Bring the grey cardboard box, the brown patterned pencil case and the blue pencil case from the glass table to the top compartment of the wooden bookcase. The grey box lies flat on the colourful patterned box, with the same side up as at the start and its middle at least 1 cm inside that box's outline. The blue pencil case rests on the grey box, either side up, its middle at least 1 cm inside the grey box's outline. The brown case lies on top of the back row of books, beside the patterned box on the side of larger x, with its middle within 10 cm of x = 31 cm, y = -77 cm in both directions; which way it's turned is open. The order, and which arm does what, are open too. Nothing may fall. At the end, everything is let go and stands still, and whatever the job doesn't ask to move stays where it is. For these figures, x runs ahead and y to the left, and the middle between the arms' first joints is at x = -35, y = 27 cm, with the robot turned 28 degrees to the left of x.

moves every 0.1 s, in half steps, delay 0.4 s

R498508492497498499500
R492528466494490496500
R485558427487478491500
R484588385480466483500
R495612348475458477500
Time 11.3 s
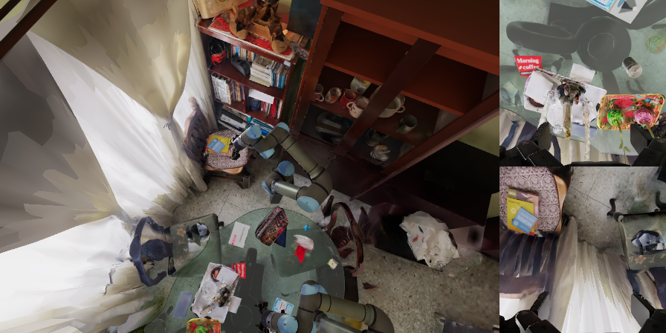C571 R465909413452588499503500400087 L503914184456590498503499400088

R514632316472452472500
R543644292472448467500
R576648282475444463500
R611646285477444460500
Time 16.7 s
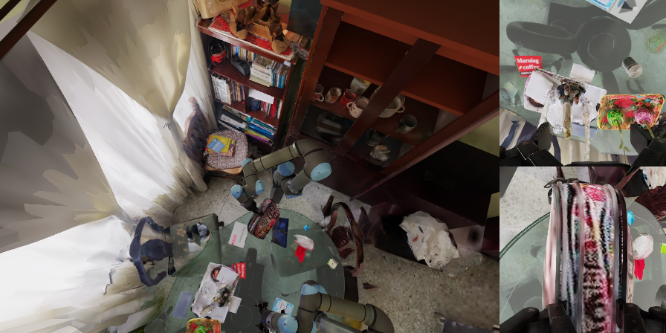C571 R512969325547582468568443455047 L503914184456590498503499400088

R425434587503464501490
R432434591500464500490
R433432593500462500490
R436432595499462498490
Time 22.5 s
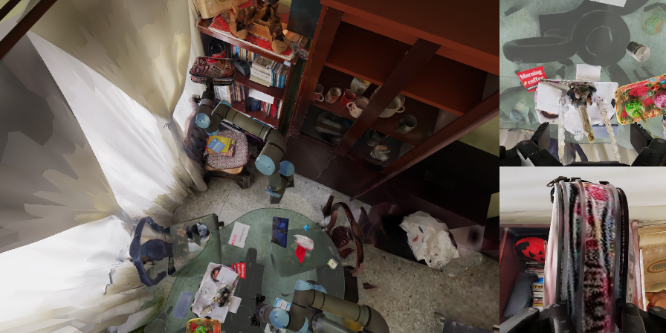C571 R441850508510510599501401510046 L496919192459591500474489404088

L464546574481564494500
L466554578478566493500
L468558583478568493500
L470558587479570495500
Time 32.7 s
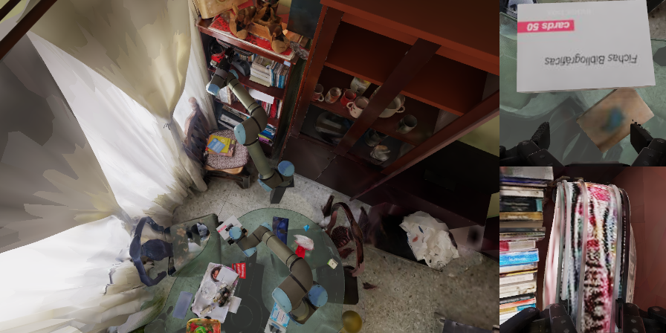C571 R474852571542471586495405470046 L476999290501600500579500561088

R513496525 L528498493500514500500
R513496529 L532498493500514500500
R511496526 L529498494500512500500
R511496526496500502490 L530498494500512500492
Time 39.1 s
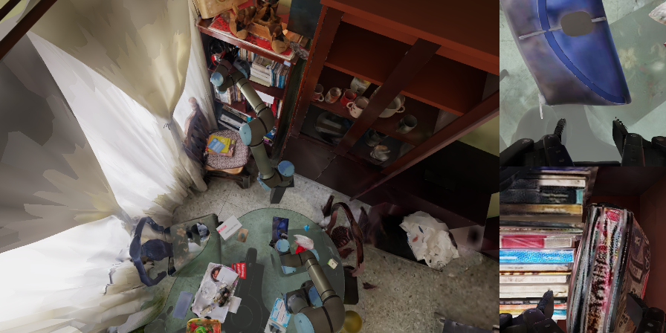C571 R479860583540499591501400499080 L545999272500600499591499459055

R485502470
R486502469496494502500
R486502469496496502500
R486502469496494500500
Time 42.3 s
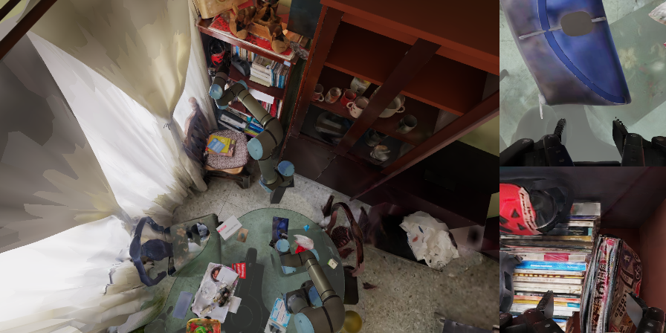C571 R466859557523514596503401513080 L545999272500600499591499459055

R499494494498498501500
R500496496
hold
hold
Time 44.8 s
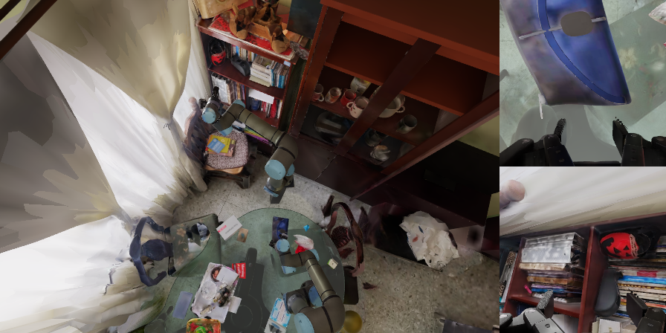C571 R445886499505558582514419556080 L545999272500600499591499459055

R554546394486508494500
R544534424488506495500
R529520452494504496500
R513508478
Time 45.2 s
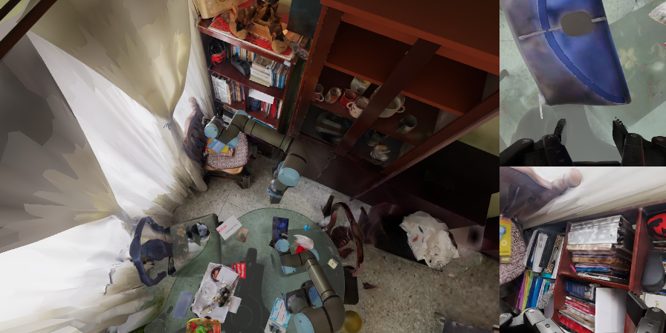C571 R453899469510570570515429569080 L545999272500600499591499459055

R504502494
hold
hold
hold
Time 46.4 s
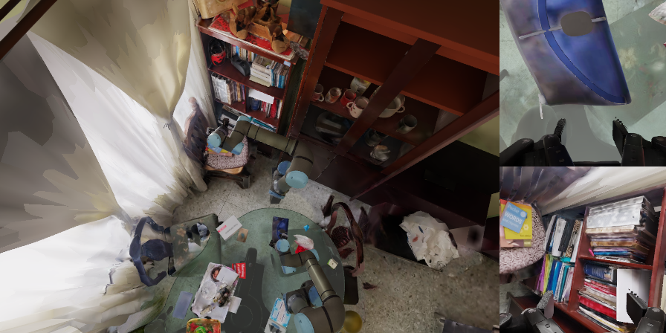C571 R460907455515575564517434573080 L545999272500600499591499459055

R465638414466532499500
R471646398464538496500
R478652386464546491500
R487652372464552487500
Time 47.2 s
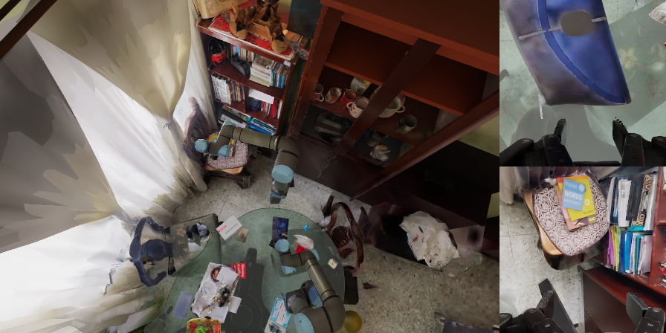C571 R449949429531592525546462580080 L545999272500600499591499459055

R524606340481570454500
R525594342485570449500
R527582345492568444500
R526570352496566439500
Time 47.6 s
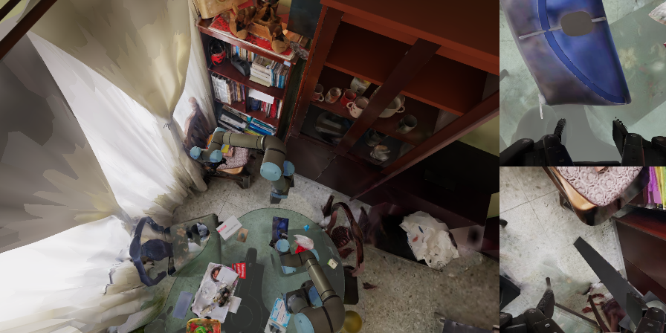C571 R450974402548587492570467564080 L545999272500600499591499459055

R523560360499562436500
R520552371502558434500
R514546381504554433500
R510542392507548434500
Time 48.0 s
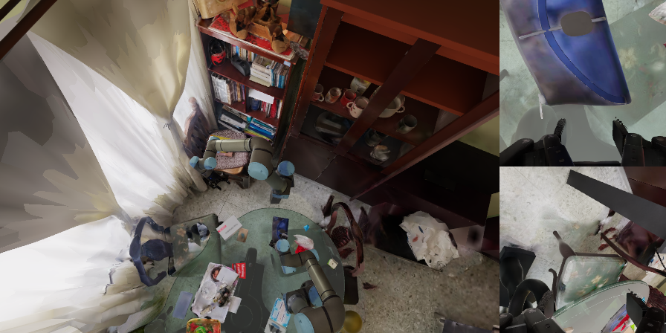C571 R455990374563567460578447534080 L545999272500600499591499459055

R507538402509544437500
R505534417510538441500
R502530429509532446500
R500528442508526453500
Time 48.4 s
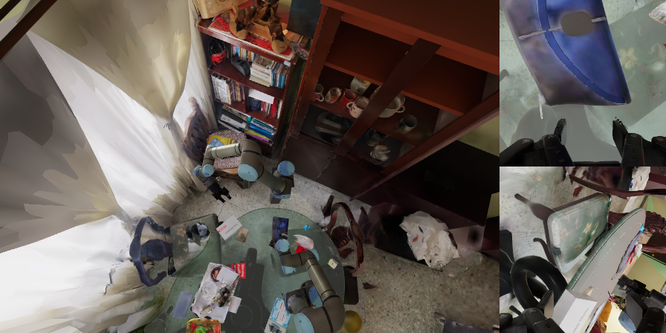C571 R458999351566541437558419508080 L545999272500600499591499459055

R501524453505520462500
R499518467505514470500
R501510479503508483500
R499506489503504492500
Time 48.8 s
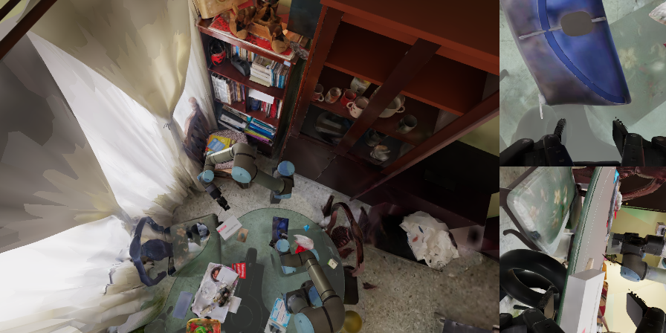C571 R458999337561522424525404493080 L545999272500600499591499459055

R500502496
hold
hold
hold
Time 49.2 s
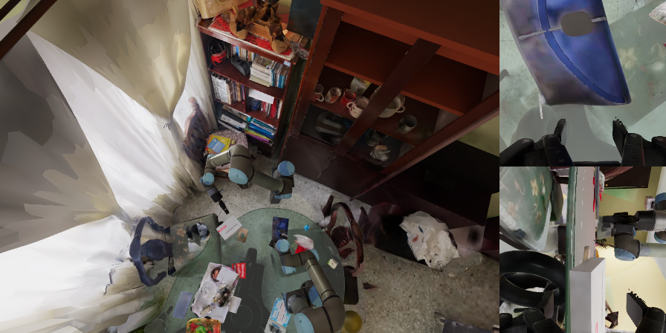C571 R458999331557514419509401489080 L545999272500600499591499459055

R508504489497500499491
R514506479496500497491
R519508475495500498491
R517508476496500497490
R517510476496500497491
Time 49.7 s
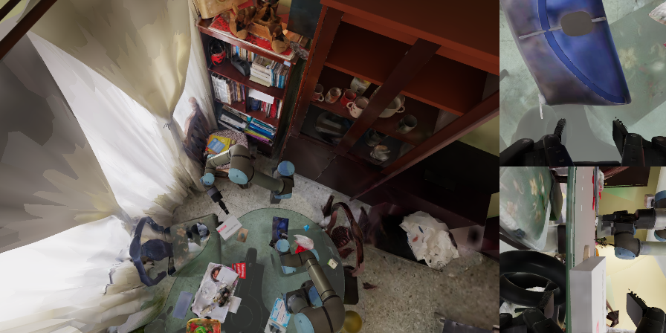C571 R458999331557514419508401488079 L545999272500600499591499459055

R517510476496500496491
R519510475494500496500
R519508475494500496500
R517508476
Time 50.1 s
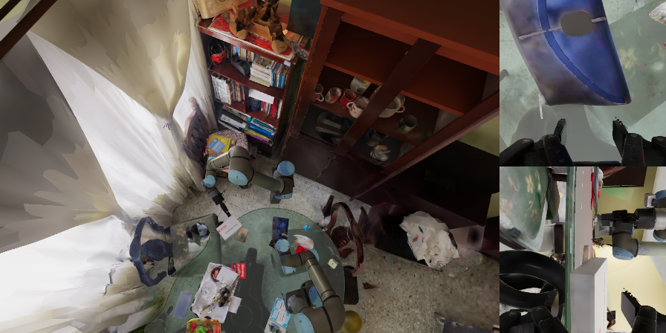C571 R461999327557511419506401491066 L545999272500600499591499459055

R509504487499500498460
R504502494500500500460
R500502500500500500460
R500502500500500500460
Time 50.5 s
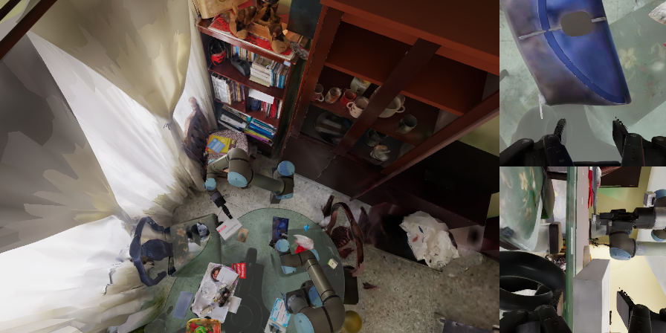C571 R464999323557507418504400494061 L545999272500600499591499459055

R500502500500498500462
R500502500500498500462
R500502500500500500462
hold
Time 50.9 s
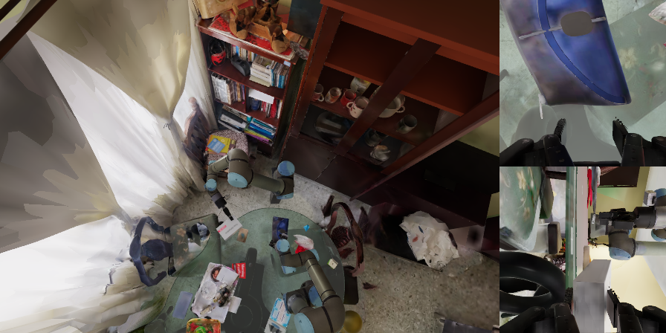C571 R465999321557507418504400494038 L545999272500600499591499459055

hold
hold
hold
hold
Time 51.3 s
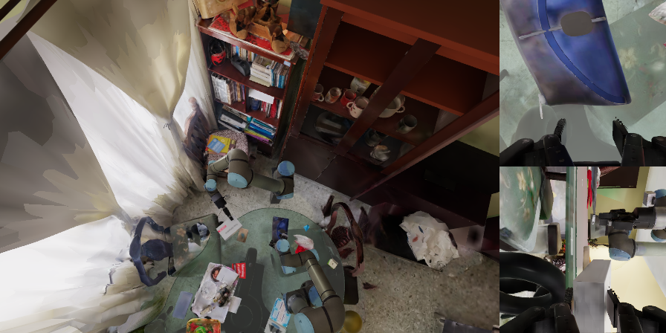C571 R465999321558507419503400494038 L545999272500600499591499459055

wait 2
R500500500
R496470509
R488440517499498503490
R484412544501486506490
R480410562502474513466
R483422578505462518467
R486436579505460520467
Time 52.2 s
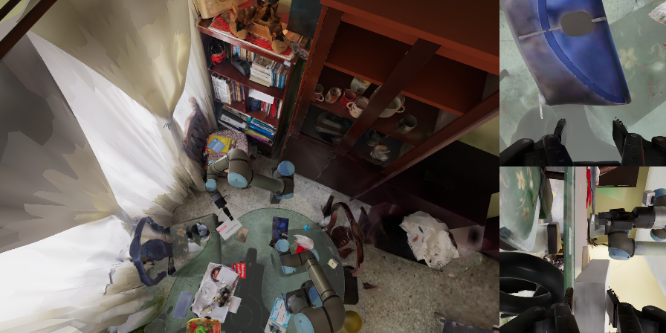C571 R465999322558507419503400494036 L545999272500600499591499459055

R489446580505458520490
R488446578505458520490
R486448579505458520490
R486448579505458520490
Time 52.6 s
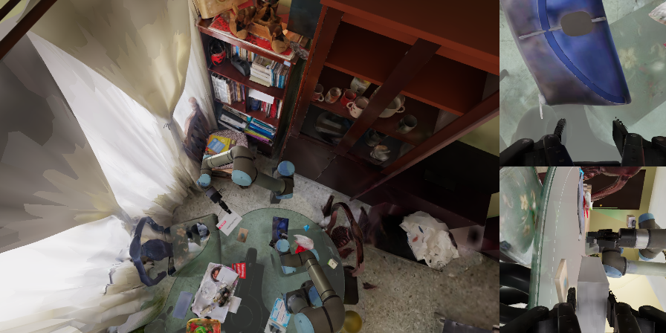C571 R462995333570512429512401494033 L545999272500600499591499459055

R486448579505458518490
R488446578505458518490
R488446578505458518490
R489446580505458520490
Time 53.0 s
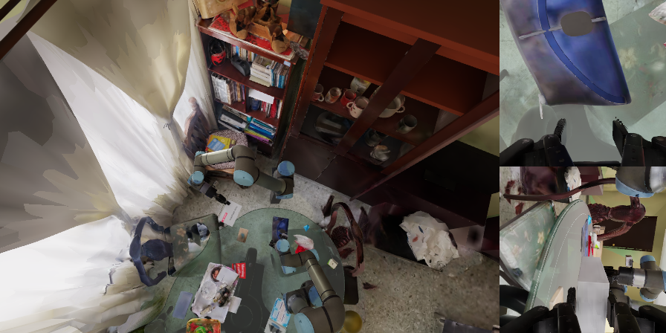C571 R460986347583524450525403495033 L545999272500600499591499459055

R489446580504456521490
R490444581504458521490
R492442582503456519490
R493442584504458516490
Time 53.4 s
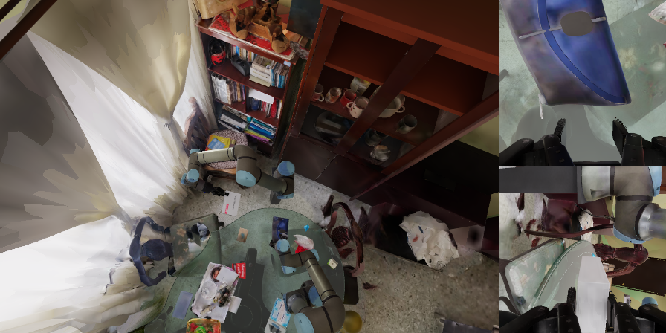C571 R458978360590533471535406500033 L545999272500600499591499459055

R497440587504456516490
R498438589504458516490
R503436590501456515490
R506436591500456513490
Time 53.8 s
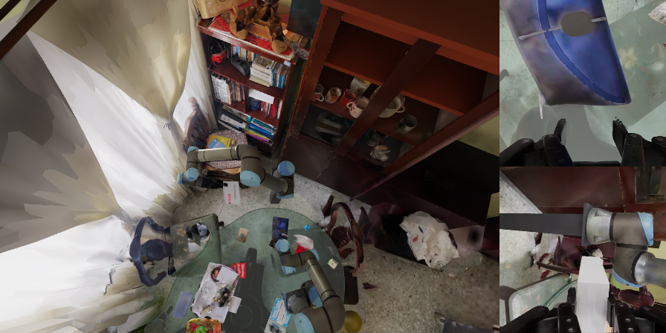C571 R456967376589546499545411510033 L545999272500600499591499459055

R510434594500454513490
R513432597500456513490
R518430598499456512490
R522428601498456510490
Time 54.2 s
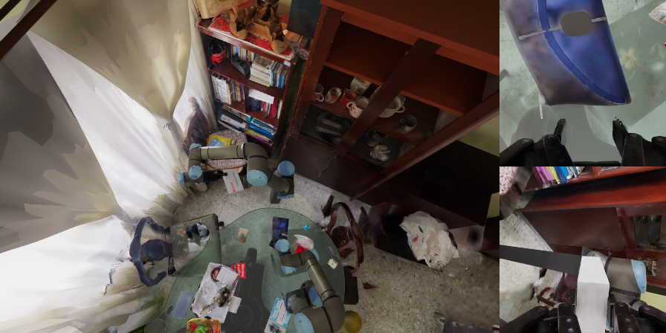C571 R456956392581553523549416521033 L545999272500600499591499459055

R528424604499454507490
R532422607499454507490
R536422607498456505490
R538422606497458504490
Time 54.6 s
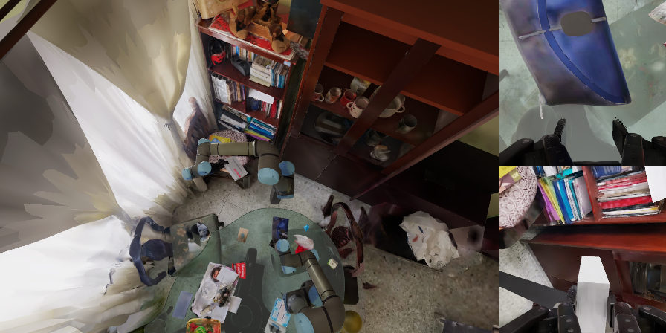C571 R459945409568559544547419535033 L545999272500600499591499459055

R542422604500462500490
R543422606503464501490
R542422604504468500490
R543422606506472499490
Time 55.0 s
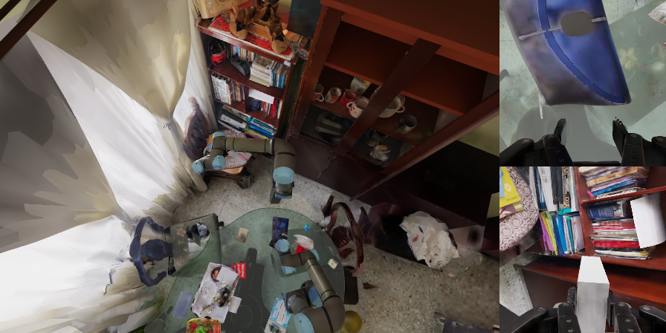C571 R464931428550562560539422549033 L545999272500600499591499459055

R542422604507476496490
R544422605509480495490
R544420603512484496490
R544422605513486495490
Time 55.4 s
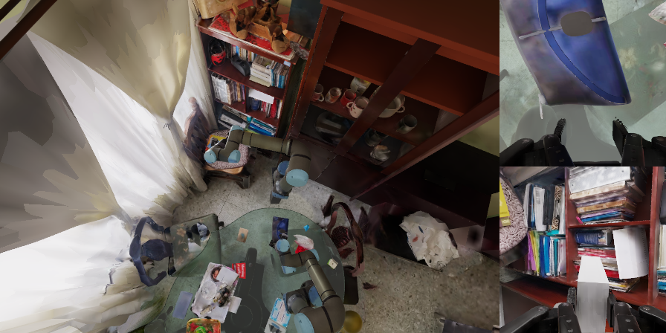C571 R472918447536561571527421555033 L545999272500600499591499459055

R544422605517490494490
R546422604517494494490
R545420603521498494490
R545420603521500494490
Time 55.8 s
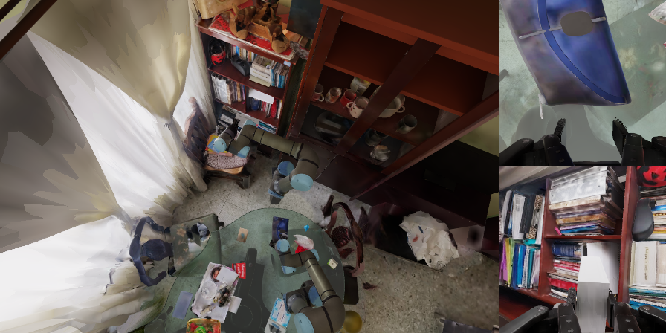C571 R479904466528556578518417553033 L545999272500600499591499459055

R545422603522502491490
R544424605522504491490
R544420605523504493490
R544420605523504493490
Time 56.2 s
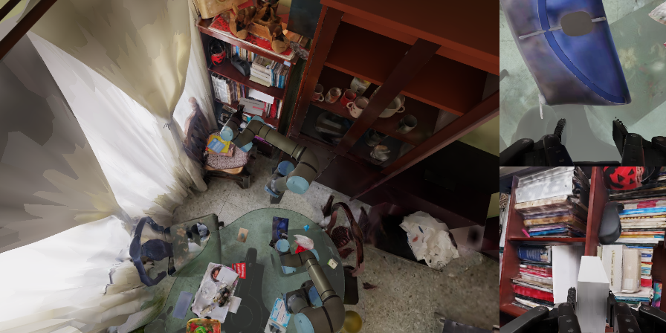C571 R487890485526546585513411544033 L545999272500600499591499459055

R544420601521504494490
R543422602523504493490
R536434585520504495490
R530446572515504495490
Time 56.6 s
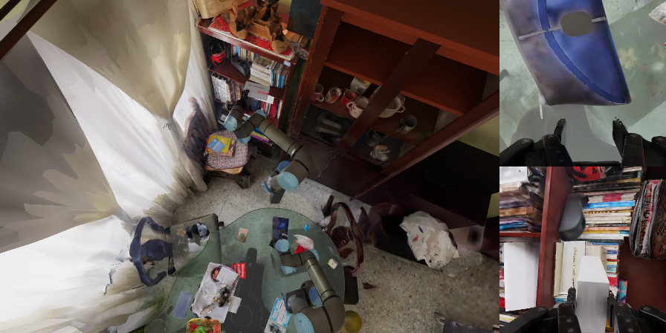C571 R495876504530532590509405531033 L545999272500600499591499459055

R517470538508502498490
R508484516
R500498500
hold
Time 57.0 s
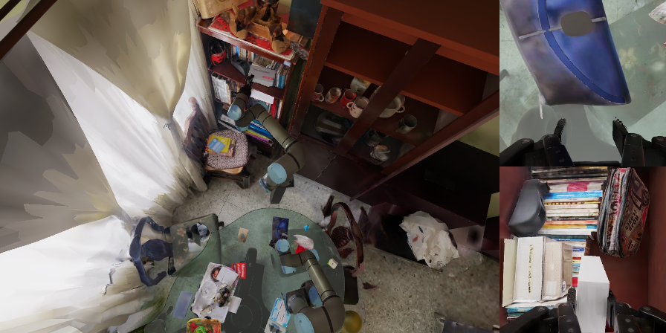C571 R502863521533519592506402518033 L545999272500600499591499459055

hold
R507498510502502499490 L500508500
R514498520504504498490 L500518500501498502500
R521498528505506497490 L502526499
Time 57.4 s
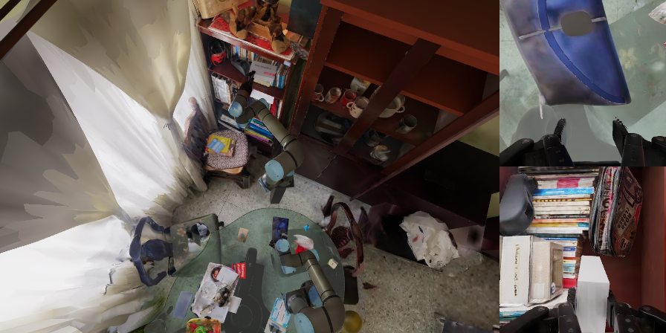C571 R503861524534516593506401515033 L545999272500600499591499459055

R514498520504504498490 L502520499
R514498520504504498490 L502520499
R515498521504504498490 L500522500500498500500
R519498529505506497490 L501528497
R514498522504506498490 L499520498
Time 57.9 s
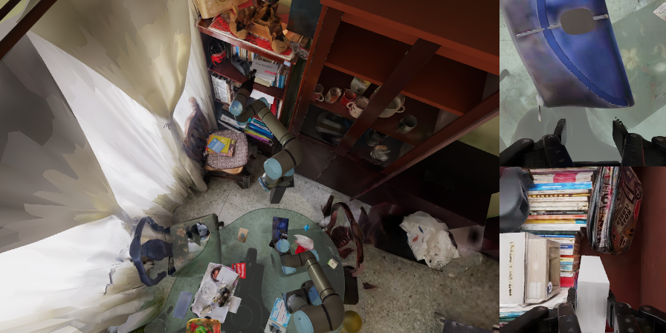C571 R506861527536514592505401513033 L545999272500600500592500460055

R515498521504506498490 L503514505500498500500
R516498523504506500490 L507510514
R521498528506506499490 L511510521500496500500
R514498522 L507508519
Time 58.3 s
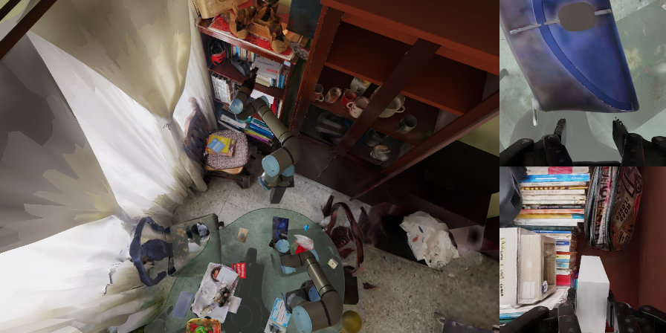C571 R508861531539512591504401511033 L545999272500600500592500461055

R515498521504504498490 L508504521
R515498521504504498490 L509502522
R519498529504506498490 L513500529500498500500
R514498520 L509500522
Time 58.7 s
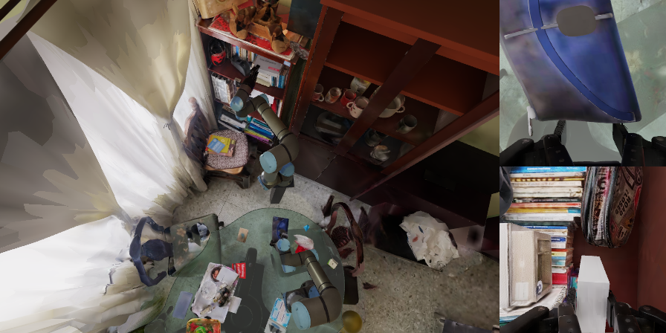C571 R511861535542509590504400508033 L546999274500600500592500462055

R515496521504504498490 L509500522
R515498521505506497490 L509500522
R519498529505506497490 L511500530
R515498521504506498490 L507500523
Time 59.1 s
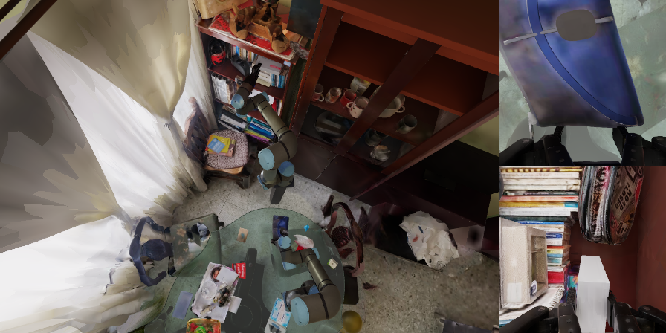C571 R514861540545507589503400506033 L548999278500600500593500463055

R515498521 L507502523
R514498524504504498490 L507502523
R519498529504504498490 L511500530
R515498521 L508500521
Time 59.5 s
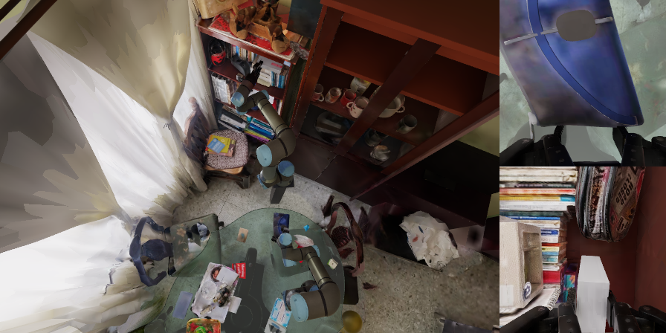C571 R516861544548504588501400504033 L550999282500600500593500463055

R514498520502504499490 L508500521
R514498522 L507502523
R517498529502504499490 L509500531
R515498521 L509502522
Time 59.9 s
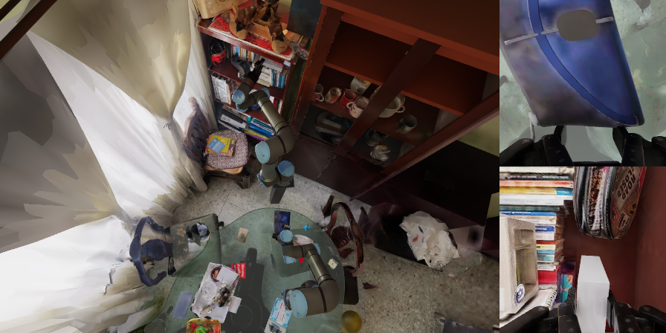C571 R519861548550502587500400502033 L551999287500600500593500463055

R515498521 L509500522
R515498521503502501490 L510502524
R517498529 L509500531
R514498522 L506502521
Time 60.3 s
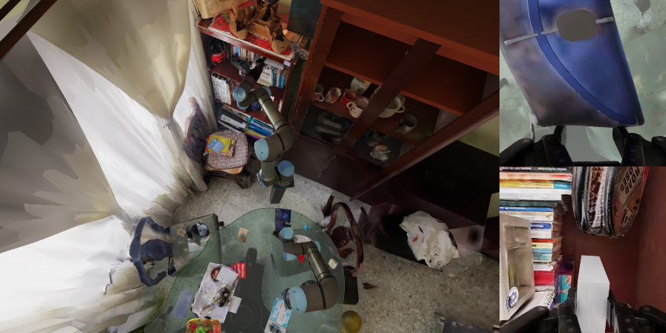C571 R522861552551501586500400501032 L553999291500600500593500463055

R514498522 L506500521
R514498524498502501490 L509500522
R517498529 L511500530
R514498522 L509502522
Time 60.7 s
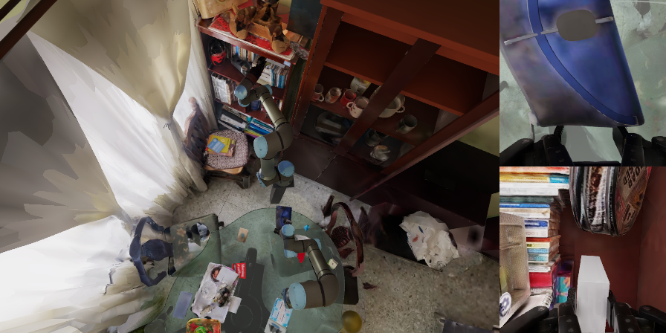C571 R524861556552500585500400500032 L554999296500600500593500463055

R513498520 L506502521
R514498522 L509500522
R519498529 L510500529
R514498522 L508502521
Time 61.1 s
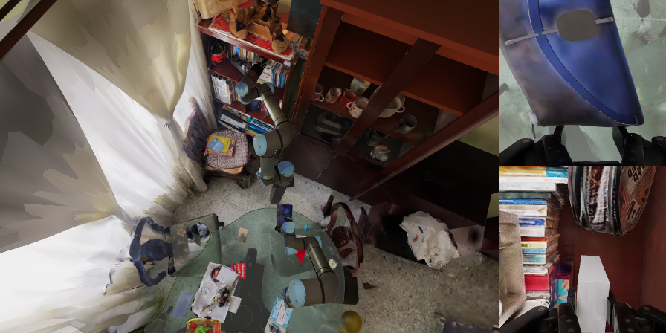C571 R527861560553501585501400501032 L556999300500600500593500463055

R514498522500502500490 L503502510
R514498524
R520498530
R514498522
